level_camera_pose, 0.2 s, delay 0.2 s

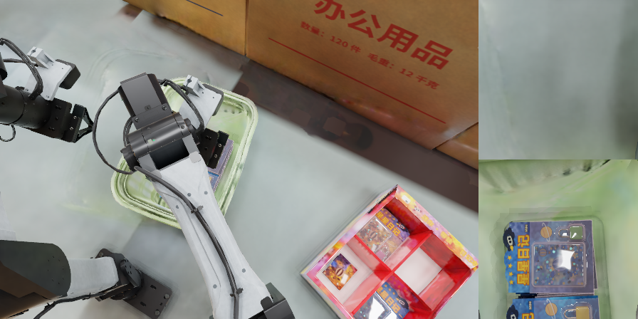R -79 557 252, 14 86 49, 92 7 -39, 82. L -334 545 278, 12 94 31, 95 -1 -32, 82. Camera 783, 0 94 34, 100 0 0
R480639313514586549592507461082 L417636320512594531595499468082

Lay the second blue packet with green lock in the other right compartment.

R478646314513587548594505466083 L417636320512594531595499468083
